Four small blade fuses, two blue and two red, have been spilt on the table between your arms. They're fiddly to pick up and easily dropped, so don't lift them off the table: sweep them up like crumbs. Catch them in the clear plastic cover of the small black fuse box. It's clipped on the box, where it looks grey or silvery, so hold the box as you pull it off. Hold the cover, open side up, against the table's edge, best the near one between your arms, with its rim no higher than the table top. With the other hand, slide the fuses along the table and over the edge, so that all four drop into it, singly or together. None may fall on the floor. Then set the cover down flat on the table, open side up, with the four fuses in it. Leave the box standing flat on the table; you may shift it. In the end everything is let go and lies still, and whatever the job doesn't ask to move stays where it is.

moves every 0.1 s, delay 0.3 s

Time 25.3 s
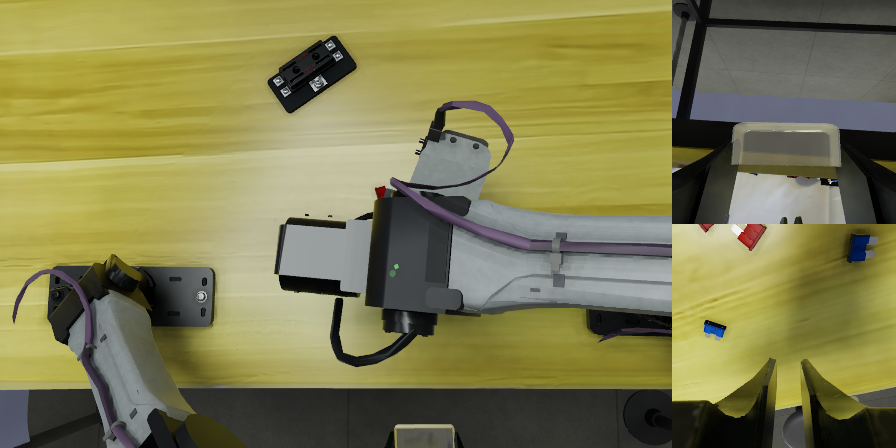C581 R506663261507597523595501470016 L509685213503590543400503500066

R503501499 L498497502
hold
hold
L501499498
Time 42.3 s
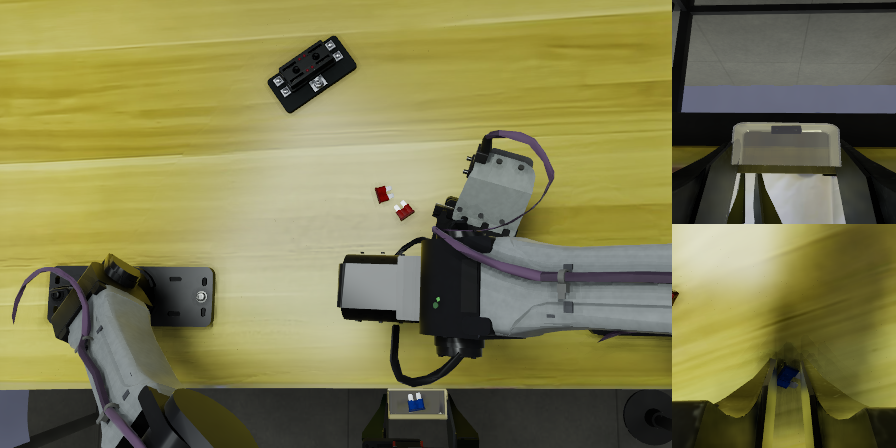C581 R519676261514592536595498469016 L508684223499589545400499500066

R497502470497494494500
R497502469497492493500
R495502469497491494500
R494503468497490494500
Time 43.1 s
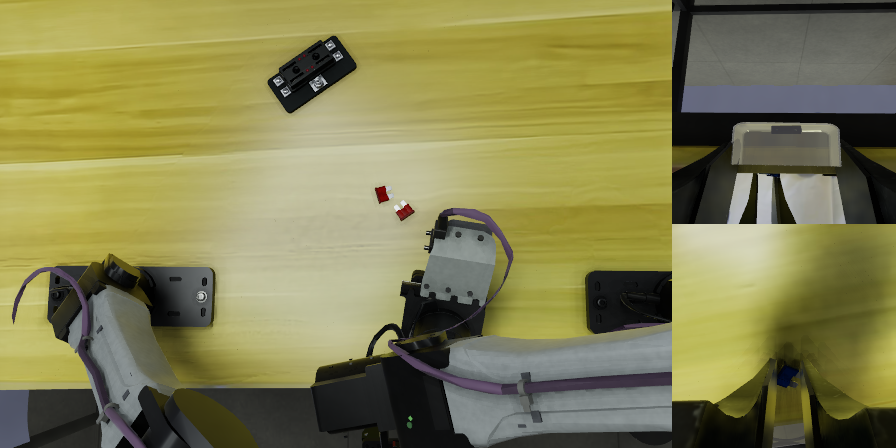C581 R512677243507593536599499485016 L508684223499589545400499500066

R502498496498499497500
R500497499500500500500
R500498499
R500498499
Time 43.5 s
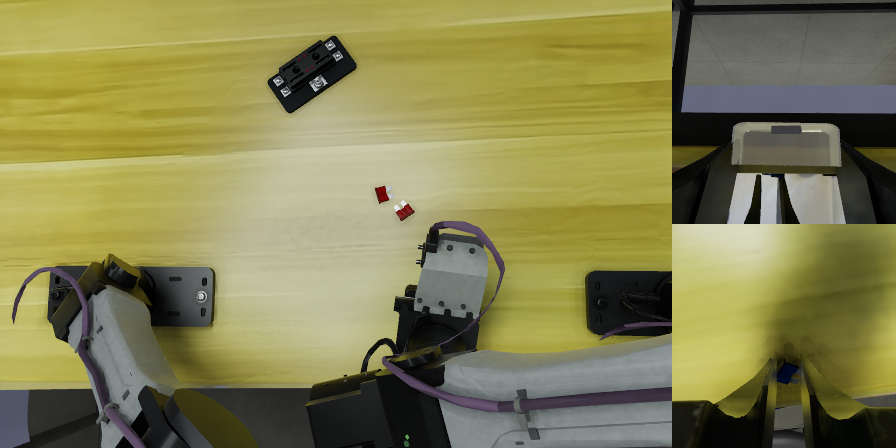C581 R511676240506594534599499486016 L508684223499589545400499500066

R500498499
R501498499
R500498499
R500498499
R501498499
R500498499
R500498499
R500498500
R500498500
R500498500
R501498500
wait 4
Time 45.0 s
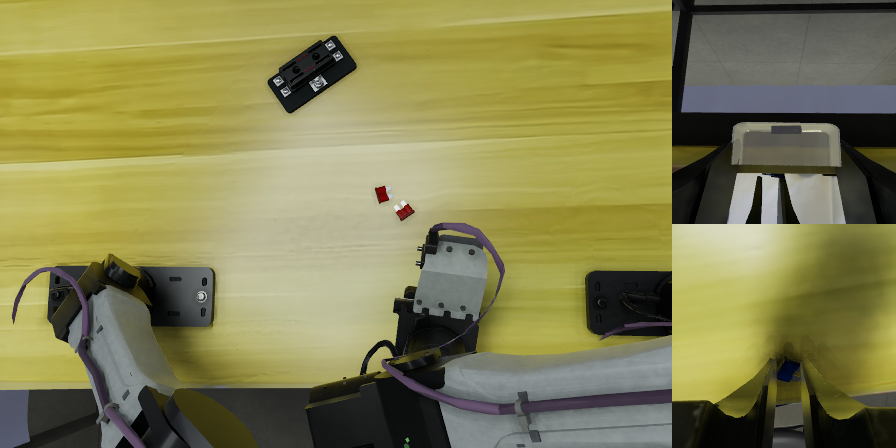C581 R511676240506594534599499486016 L508684223499589545400499500066

hold
R501504497497500498500
R502507493495501497500
R501509490493501497500
R499511489492501497500
R497511486490501498500
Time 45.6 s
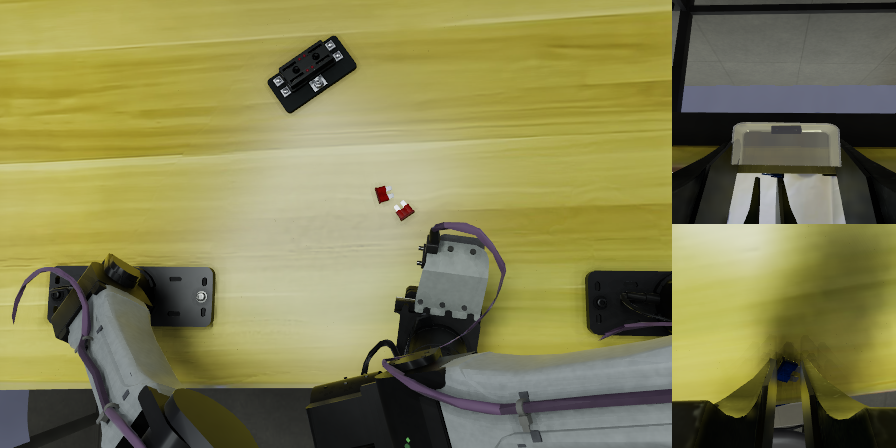C581 R512676240507594533599498486016 L508684223499589545400499500066

R495512484489501498500
R493513481488501499500
R491514481487501499500
R490514480486500499500
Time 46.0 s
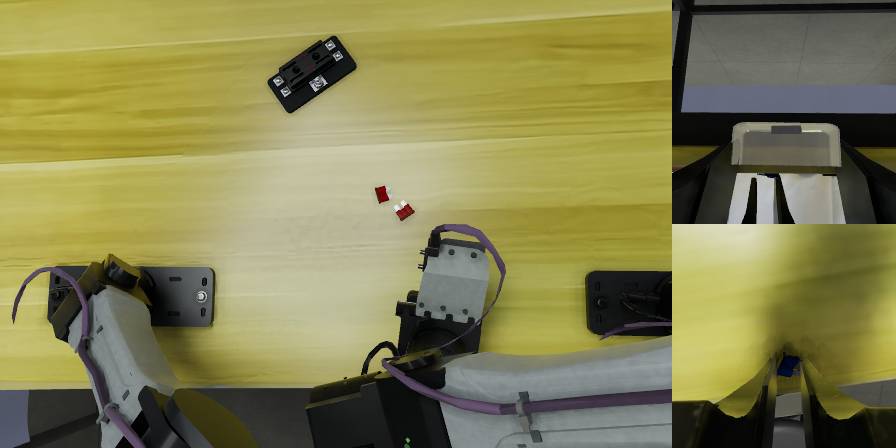C581 R512676237508596527599496485016 L508684223499589545400499500066

R490514480486500500500
R489511482487500501500
R489509484487500501500
R494503489491499501500
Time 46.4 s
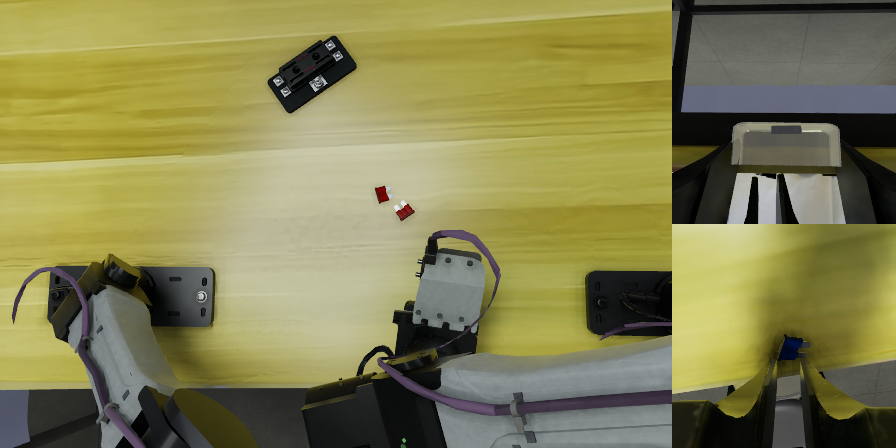C581 R511677232508598518599495484016 L508684223499589545400499500066

R497497494494499500500
R493488501497498503500
R488479507498497505500
R485474532500495504500
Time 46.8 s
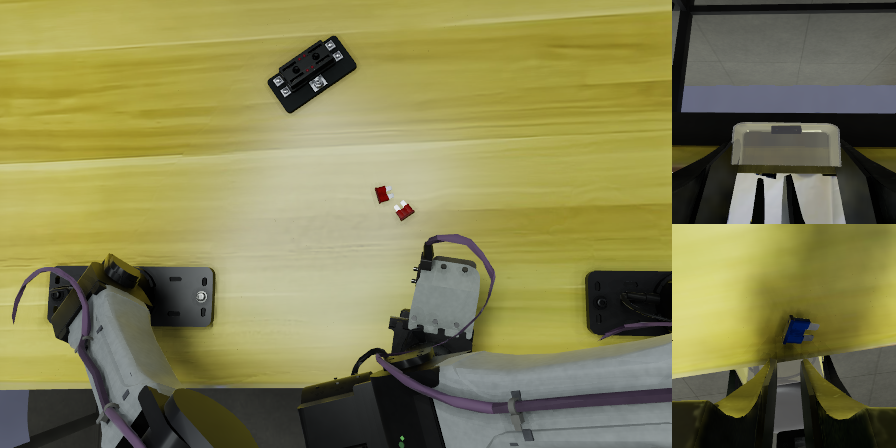C581 R510677230507599512599495484016 L508684223499589545400499500066

R483474555502492501500
R482480578505489499500
R483484589507484498500
R483489592508481496500
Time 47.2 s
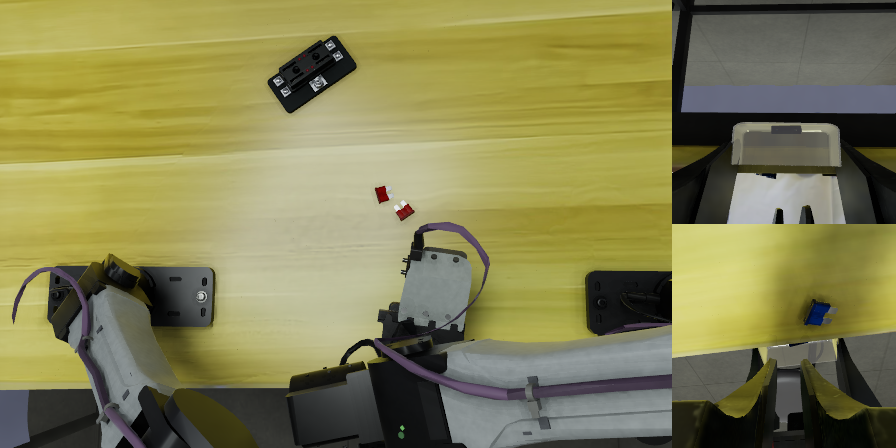C581 R504669236501599510599500484016 L508684223499589545400499500066

R483495593508479494500
R482499592508478493500
R483500593508478493500
R488502579507480493500
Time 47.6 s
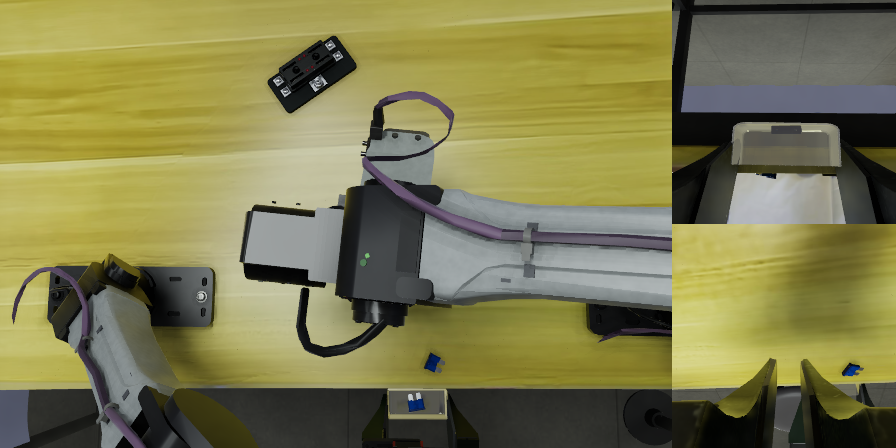C581 R494659269497598518600505493016 L508684223499589545400499500066

R494506565506481494500
R508515532503485493500
R516522509501489494500
R518525496500493495500
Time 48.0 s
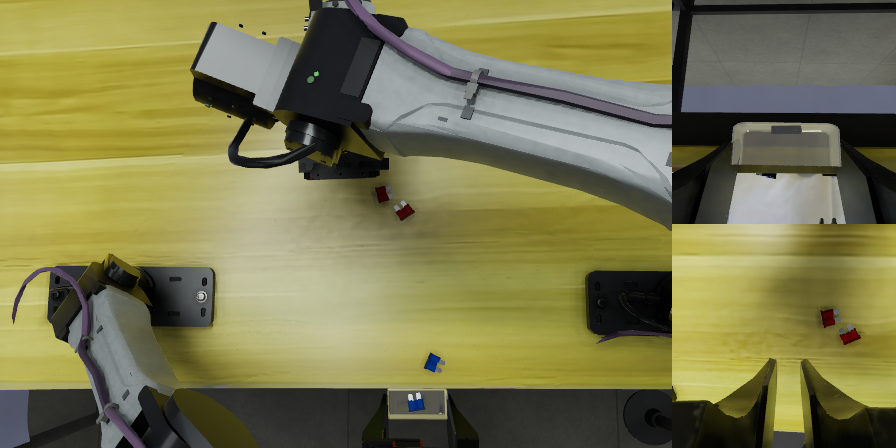C581 R489656292495597524600504506016 L508684223499589545400499500066

R517522493500496498500
R506509499502497502500
R497503504503497505500
R493503506503497505500
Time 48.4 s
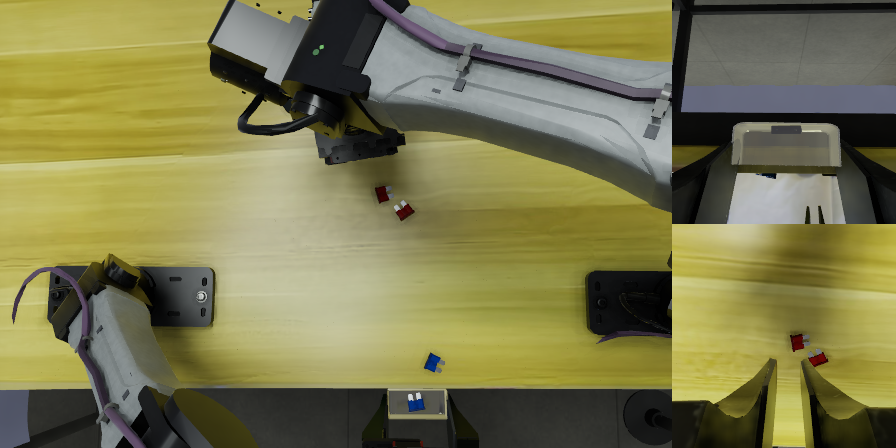C581 R496662292503598521599495513016 L508684223499589545400499500066

R495506505503498503500
R496507504502498502500
R496506504502498502500
R496504504502498502500
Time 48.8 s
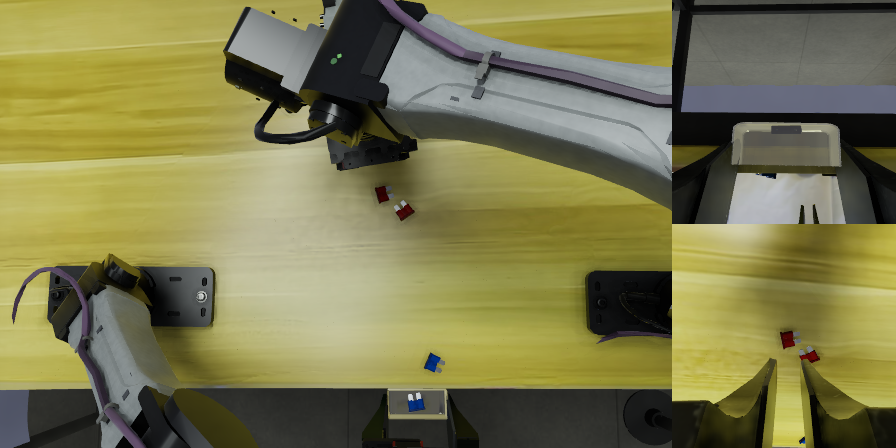C581 R497661292500597522599497513016 L508684223499589545400499500066

R497502503502498502500
R498501503
hold
hold
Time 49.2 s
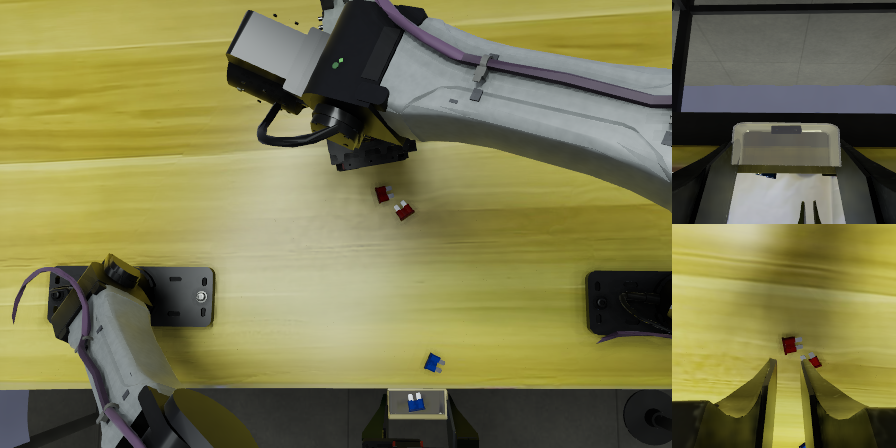C581 R496663292498597524599498515016 L508684223499589545400499500066

hold
hold
hold
hold
